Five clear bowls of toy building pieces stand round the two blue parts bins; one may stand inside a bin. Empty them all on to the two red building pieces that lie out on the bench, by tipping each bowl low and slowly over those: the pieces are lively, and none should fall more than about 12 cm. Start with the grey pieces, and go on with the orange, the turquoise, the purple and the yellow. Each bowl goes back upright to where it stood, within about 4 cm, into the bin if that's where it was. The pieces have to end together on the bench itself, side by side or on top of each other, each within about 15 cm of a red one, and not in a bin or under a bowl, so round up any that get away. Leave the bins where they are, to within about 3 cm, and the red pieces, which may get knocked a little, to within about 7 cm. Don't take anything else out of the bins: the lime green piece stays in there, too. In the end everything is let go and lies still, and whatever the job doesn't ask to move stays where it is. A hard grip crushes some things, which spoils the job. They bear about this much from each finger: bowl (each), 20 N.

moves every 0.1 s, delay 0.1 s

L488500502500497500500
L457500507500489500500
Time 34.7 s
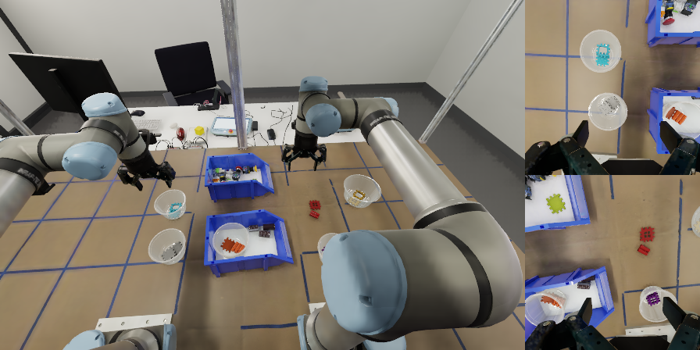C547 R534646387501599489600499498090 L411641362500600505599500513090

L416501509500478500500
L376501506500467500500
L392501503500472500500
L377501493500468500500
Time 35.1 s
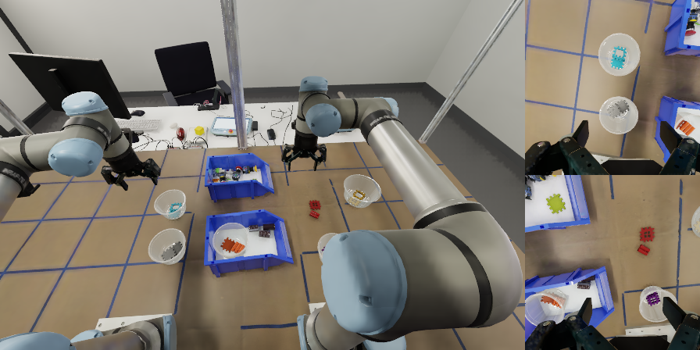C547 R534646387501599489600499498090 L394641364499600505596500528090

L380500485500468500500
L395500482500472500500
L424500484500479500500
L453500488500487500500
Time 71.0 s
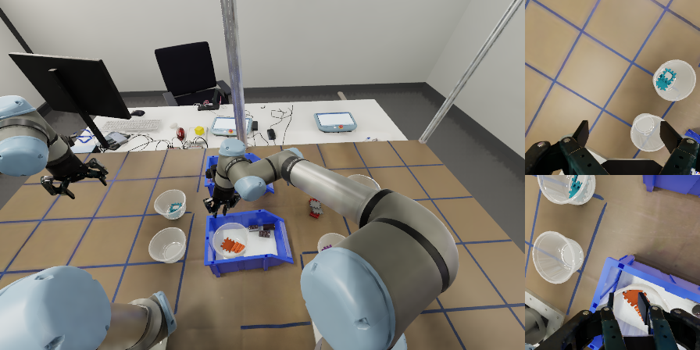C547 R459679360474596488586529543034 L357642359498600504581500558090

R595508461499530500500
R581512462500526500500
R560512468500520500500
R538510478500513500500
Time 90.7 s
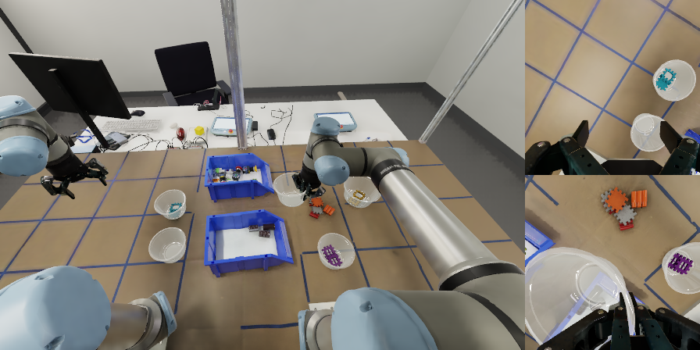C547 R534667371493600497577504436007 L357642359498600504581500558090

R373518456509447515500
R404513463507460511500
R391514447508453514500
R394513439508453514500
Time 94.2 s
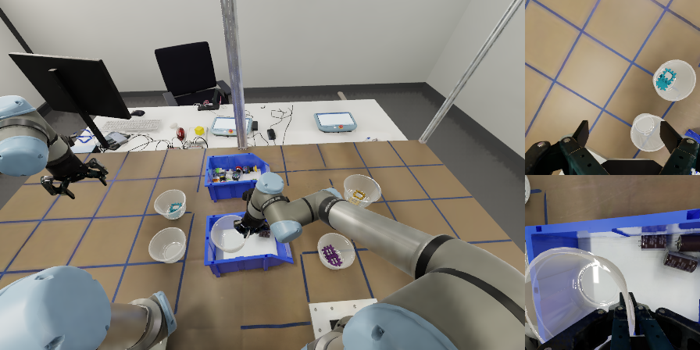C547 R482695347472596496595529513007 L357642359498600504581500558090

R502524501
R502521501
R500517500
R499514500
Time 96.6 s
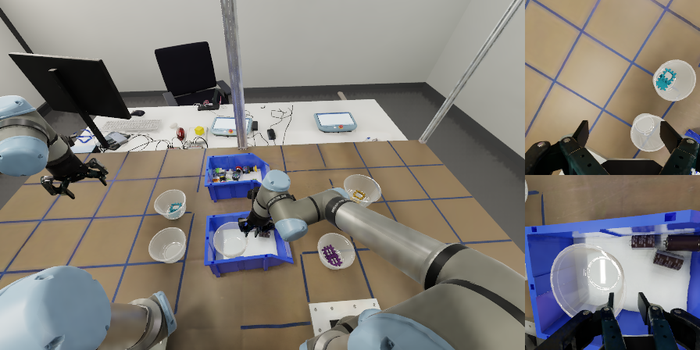C547 R487692347472596496595529512034 L357642359498600504581500558090

R506477502
R507475502
R507474502
R506479502
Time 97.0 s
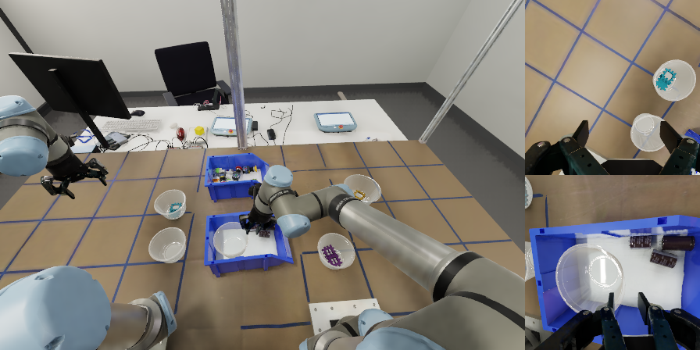C547 R488687347472596496595529512034 L357642359498600504581500558090

R504484501
R502490501
R500494501
R500496501
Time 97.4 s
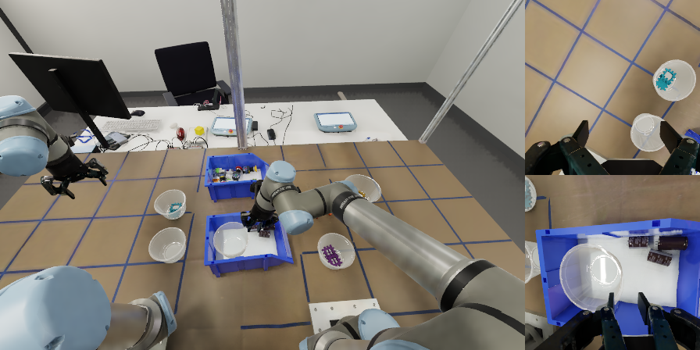C547 R489683347472596496595529512034 L357642359498600504581500558090

R499497501
R499497501
R500498501
hold
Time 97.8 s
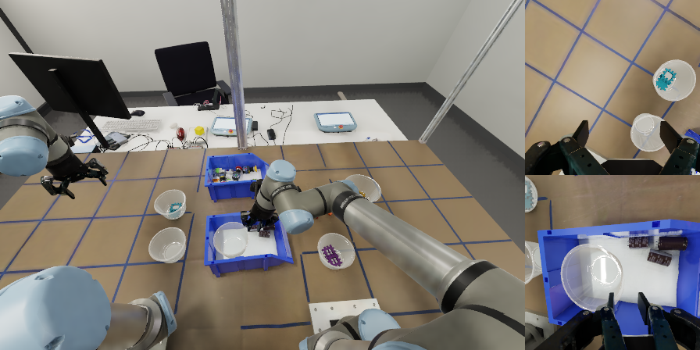C547 R489683347471596496595529513034 L357642359498600504581500558090

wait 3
R497500503500501500500
R489498512500503499500
R476495526499507499500
R459494542499511498500
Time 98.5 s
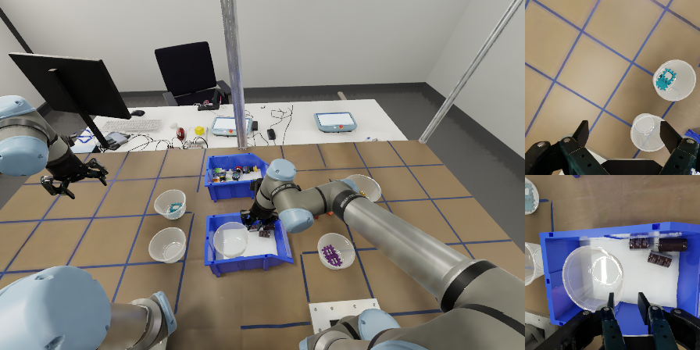C547 R489682349471596497595529512034 L357642359498600504581500558090

R440495556499515497500
R421498567500519497500
R403504573500522497500
R387512574501525498500
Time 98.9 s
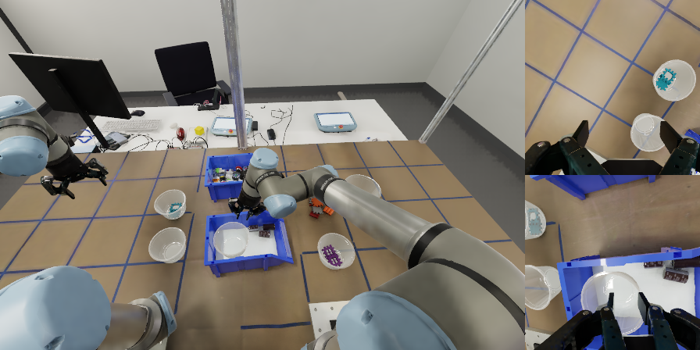C547 R476680361473596499596527500034 L357642359498600504581500558090

R408512556501520499500
R400520550501521500500
R393527543501521500500
R384534539501522501500
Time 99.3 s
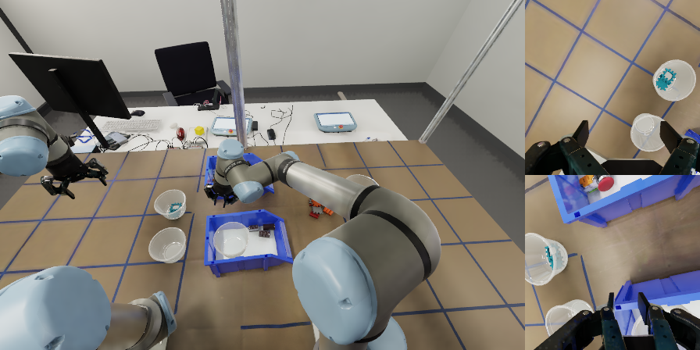C547 R452683376474597505595526483034 L357642359498600504581500558090

R407529528500517501500
R408533521500517502500
R415533514500516502500
R422533509501514502500
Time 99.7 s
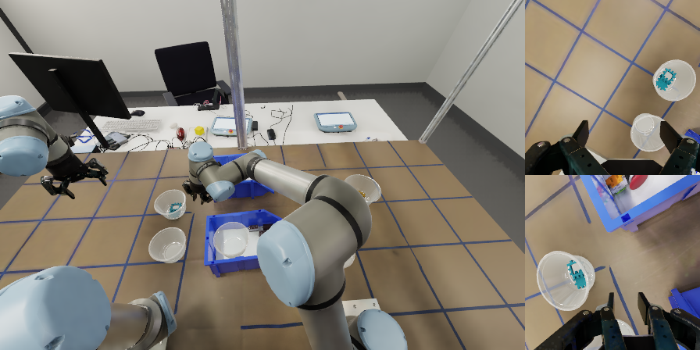C547 R427689384475596509591527468034 L357642359498600504581500558090

R437528505501512502500
R456520502501508502500
R474513501500505501500
R486508500
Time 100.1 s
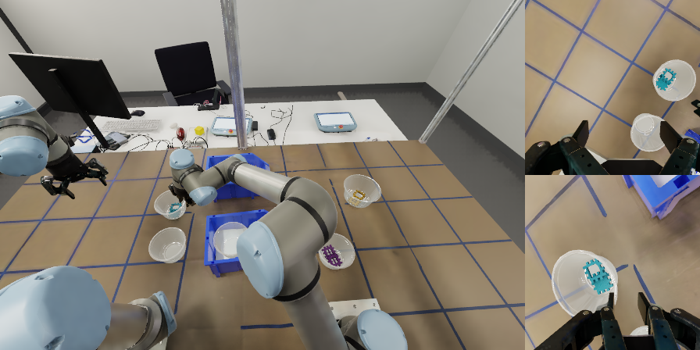C547 R411696386474596513587529459034 L357642359498600504581500558090

R493505500
R496503499
R498503499
R499502499
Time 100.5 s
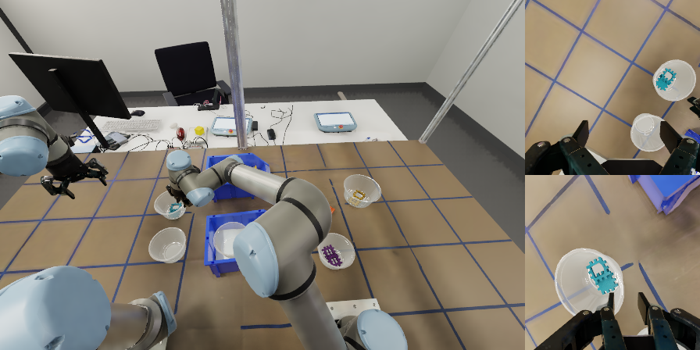C547 R409697386474596513586529458034 L357642359498600504581500558090

R500502499
hold
hold
hold
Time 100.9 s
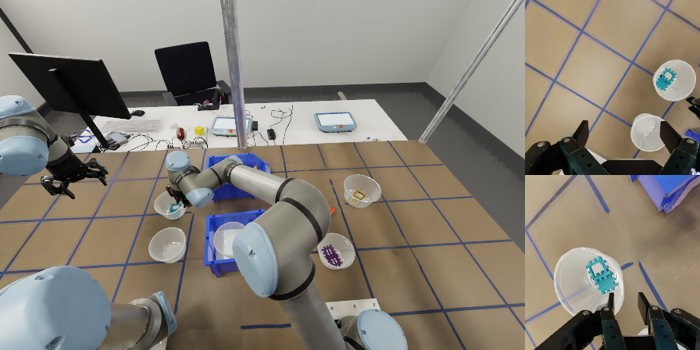C547 R409697386474596513586529457034 L357642359498600504581500558090

hold
R499506500
R497511501
R495517501
R494521502
R495517501
R494518502
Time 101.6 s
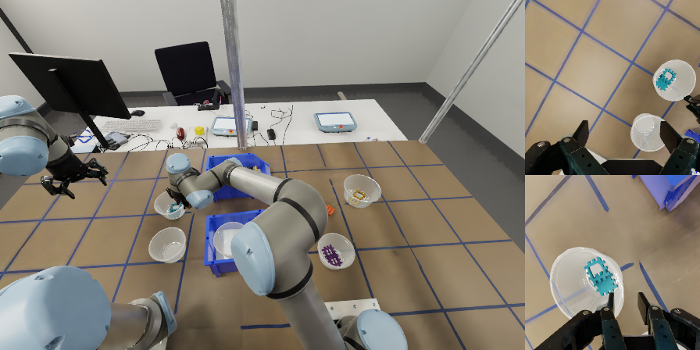C547 R408701386474596513586529457034 L357642359498600504581500558090

R494518503
R493520503
R493521504
R494519504
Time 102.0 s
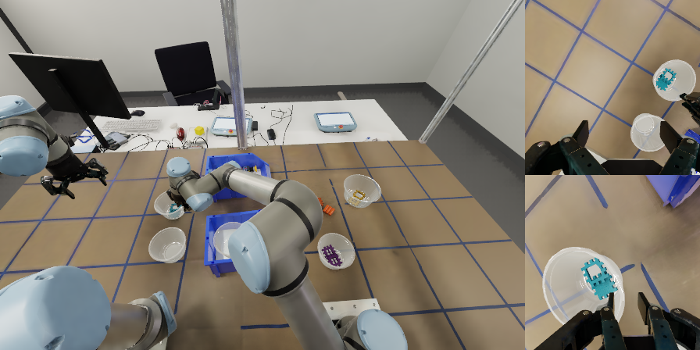C547 R407706386474596513586529457034 L357642359498600504581500558090

R494520504
R493520504
R493521504
R493522504
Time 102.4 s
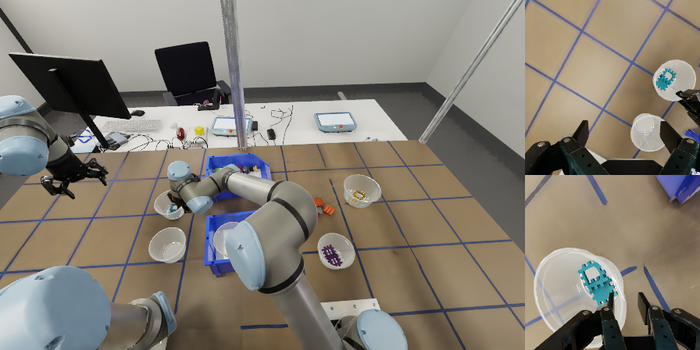C547 R405711387474596513586529457034 L357642359498600504581500558090

R493519503
R494518503
R494516503
R495512503500500500473
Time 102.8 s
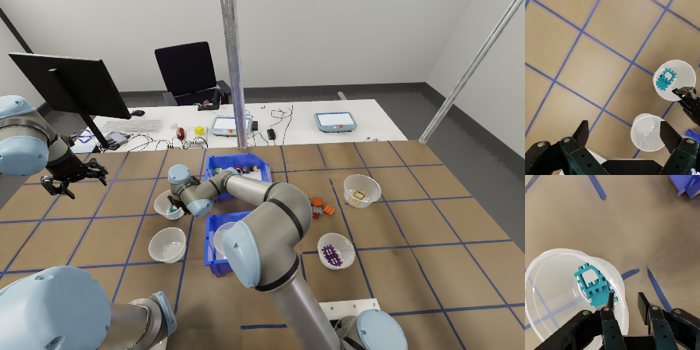C547 R404716388474596513586529457034 L357642359498600504581500558090

R496509502500500500473
R497506502500500500473
R497505502
R498500501501500500489
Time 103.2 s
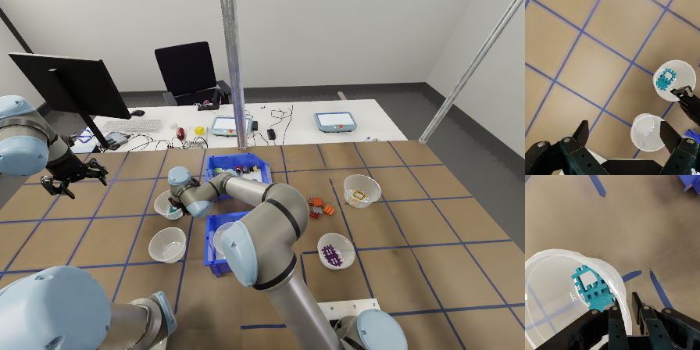C547 R403718388474596512586528457013 L357642359498600504581500558090

R499495501
R499488501
R499482501
R499476501
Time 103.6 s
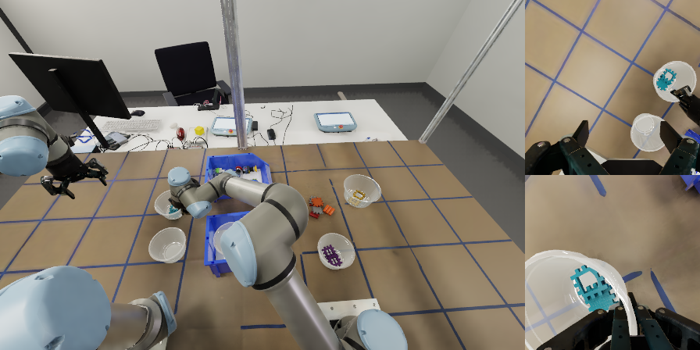C547 R403719388475596513586528458007 L357642359498600504581500558090

R499472501
R499472501
R499471501
R499472501
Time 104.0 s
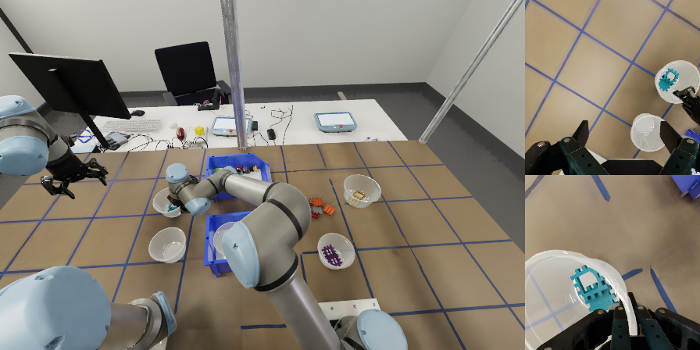C547 R403713388475596513586528458007 L357642359498600504581500558090

R499472501
R499472501
R499471501
R499471501
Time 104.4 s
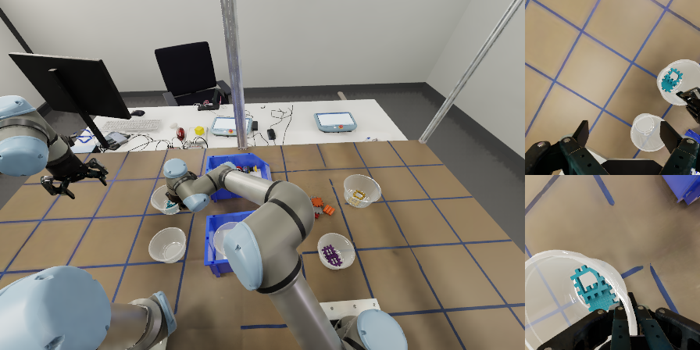C547 R403708388475596513586528458007 L357642359498600504581500558090

R499471501
R499471501
R499472500
R499471500
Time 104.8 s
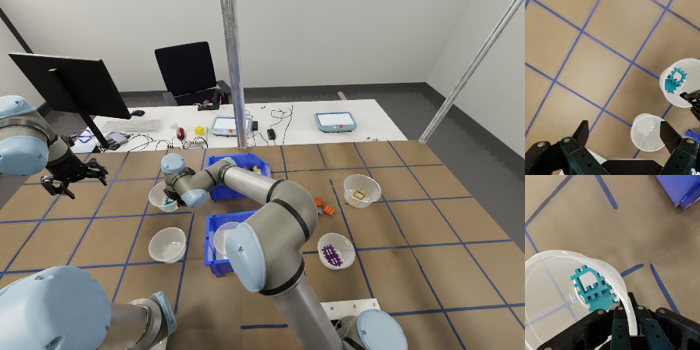C547 R403702388475596513586528458007 L357642359498600504581500558090

R499471500
R499471501
R499471501
R499471501
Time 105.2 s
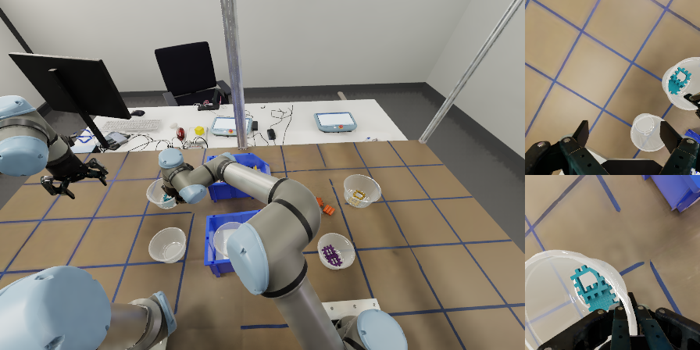C547 R403696388475596513586528458007 L357642359498600504581500558090

R499471501
R499472501
R499472500
R499472500
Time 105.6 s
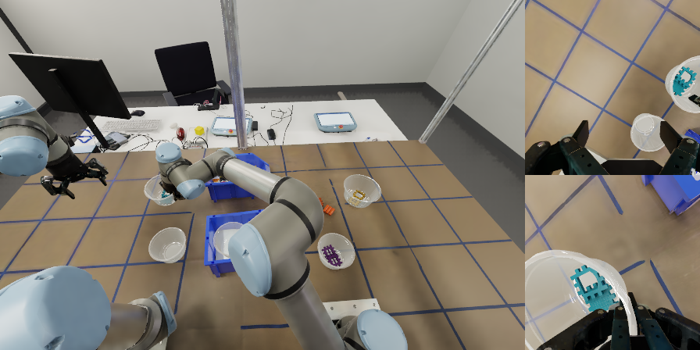C547 R403690388475596513586528458007 L357642359498600504581500558090

R500471500
R500471500
R500471501
R499471501
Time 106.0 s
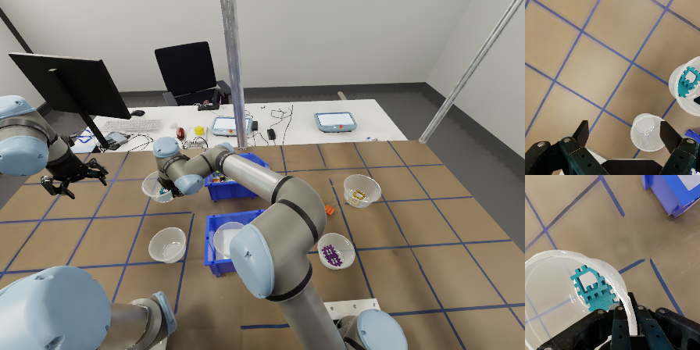C547 R403684388475596513586528458007 L357642359498600504581500558090

R499471501
R499477501
R499483500
R500489500
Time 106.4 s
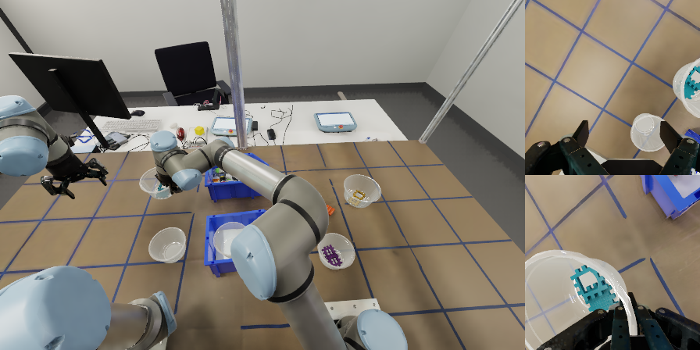C547 R403679388475596513586528458007 L357642359498600504581500558090

R500492500
R500494500
R500495500
R499496500
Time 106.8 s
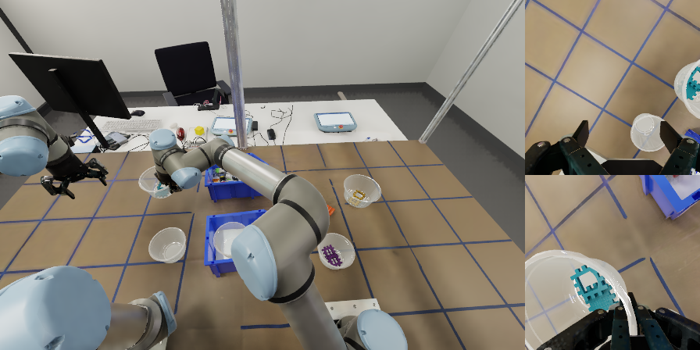C547 R403677388475596513586528458007 L357642359498600504581500558090

R499497500
hold
hold
hold
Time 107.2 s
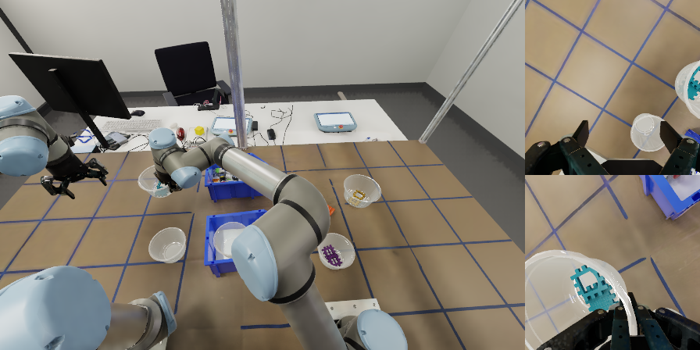C547 R403676388474596513586529458007 L357642359498600504581500558090

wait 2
R510500505499502500500
R536496518498507499500
R577491534495515497500
R626487548493525495500
R612489541493522495500
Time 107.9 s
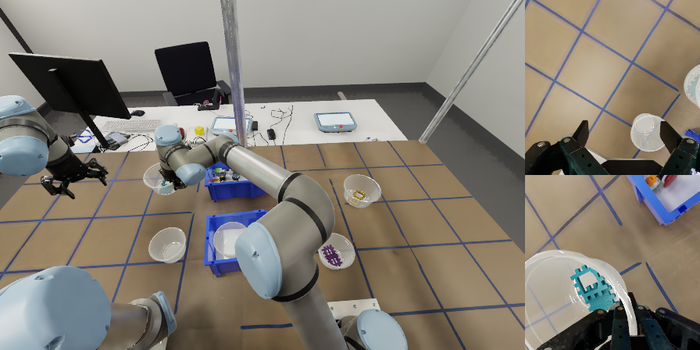C547 R410675392476596513584528453007 L357642359498600504581500558090

R649487542492530494500
R615491529493523495500
R654489524491531494500
R620492515493524495500
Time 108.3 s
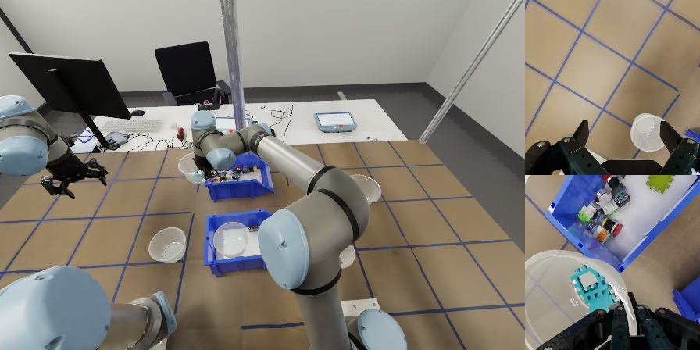C547 R441671403483598512572521434007 L357642359498600504581500558090

R659492505490533494500
R624495500492526495500
R659496485490534494500
R622498484492527496500
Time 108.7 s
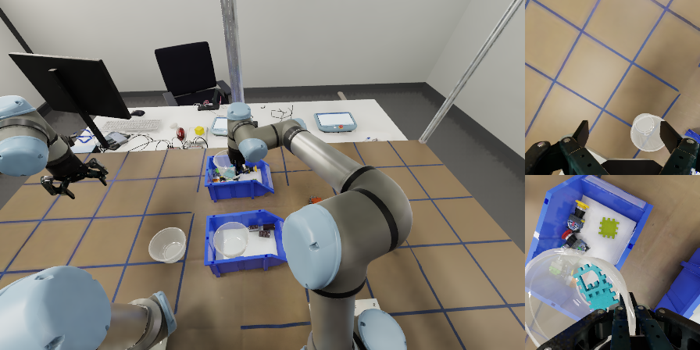C547 R475669406490599508555513418007 L357642359498600504581500558090

R650501465489534495500
R613502469492527496500
R634506449489533496500
R600506458492526497500
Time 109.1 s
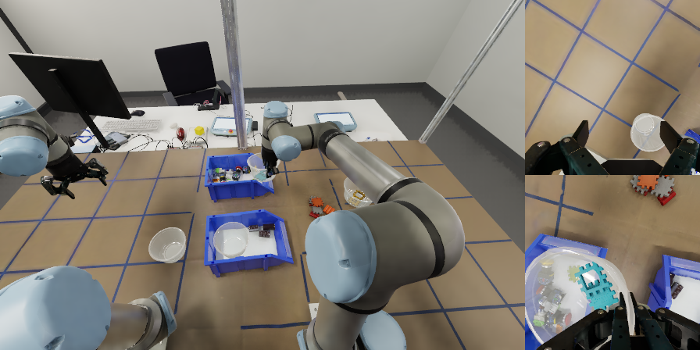C547 R507668401495600503533504406007 L357642359498600504581500558090

R613510440490531496500
R614513426488534497500
R590512437490528497500
R584514431490529498500
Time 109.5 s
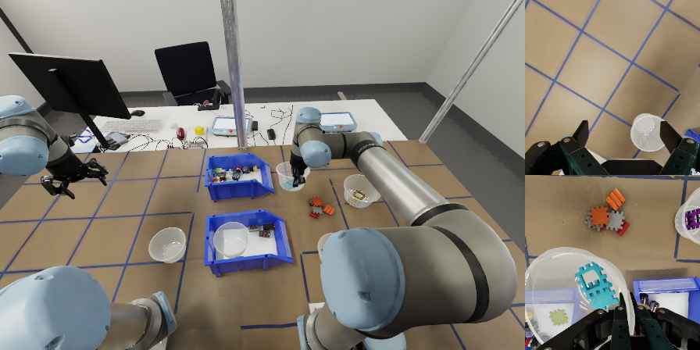C547 R535670388498600495508496400007 L357642359498600504581500558090

R568515436491525498500
R553513446493521498500
R536510461495515499500
R521507475497509499500
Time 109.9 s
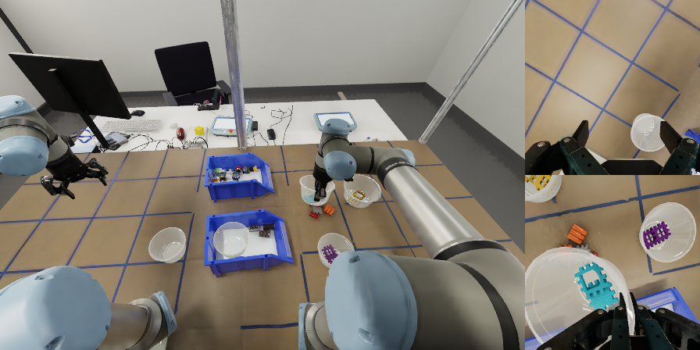C547 R552673373498599489487489402007 L357642359498600504581500558090

R511504486498505500500
R506503493
R503502496
R502502498
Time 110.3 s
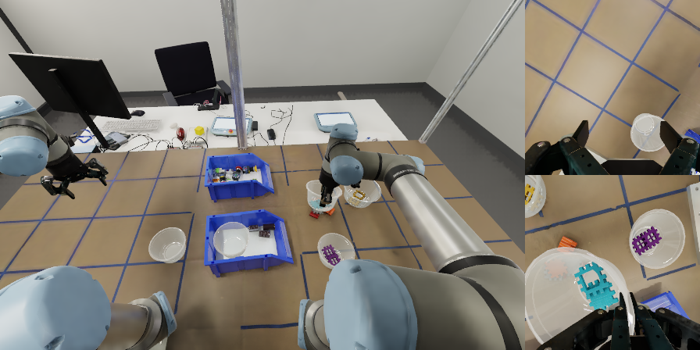C547 R556674369497599487481487403007 L357642359498600504581500558090

R501502499
hold
hold
hold
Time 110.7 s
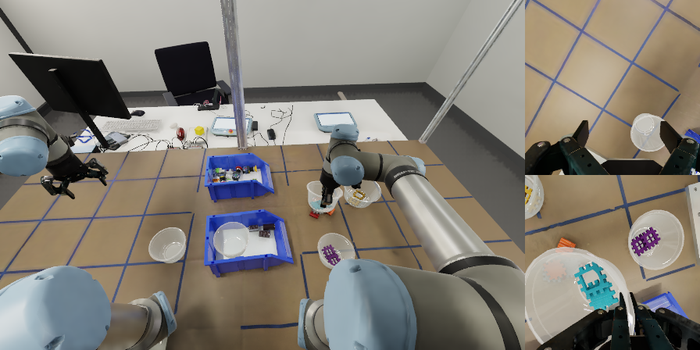C547 R556674368497599486480486403007 L357642359498600504581500558090

hold
R499499500496500501500
R499499500491500502500
R500498501484500503500
R500498502478500504500
R501499504473499505500
R501500505470499506500
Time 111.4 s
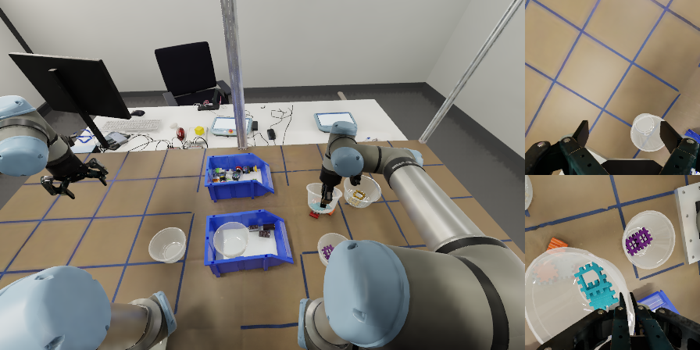C547 R556674368495597475481475405007 L357642359498600504581500558090

R501502506468499507500
R501503507468500507500
R502506508467500507500
R502508509467500507500
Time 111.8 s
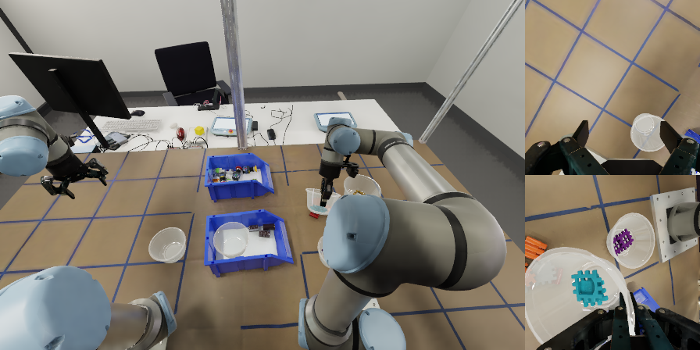C547 R556675369490587451483450415007 L357642359498600504581500558090

R503511511467500507500
R503513512467500507500
R503515513469500507500
R503516513470500506500
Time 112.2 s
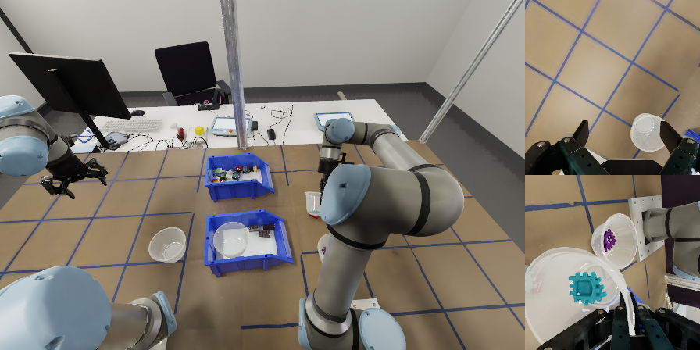C547 R557677372486569429487428432007 L357642359498600504581500558090

R502514511476500505500
R502511511476500505500
R502508512476500505500
R503504512476500505500
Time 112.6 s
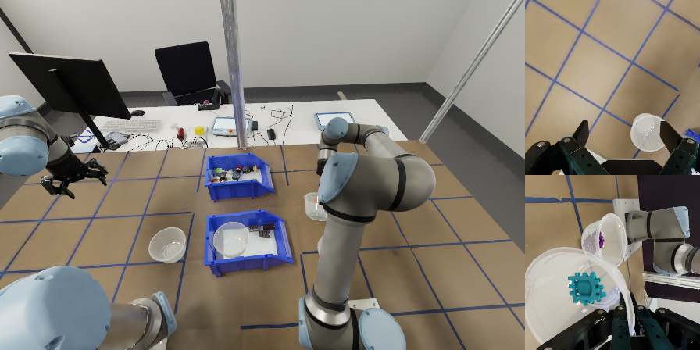C547 R557681374483551415490414450007 L357642359498600504581500558090

R503501513477500505500
R503499512478500504500
R503499511480500504500
R502499511481500504500
